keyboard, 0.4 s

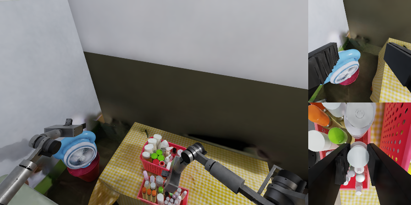R 75 830 339, -20 98 7, 32 0 95, 25. L -448 647 579, 1 60 80, 100 0 0, 72. Base. Camera 972, 0 63 78, 100 0 0

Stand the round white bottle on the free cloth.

R> a5 r19 s2 q1 x25 L> x1
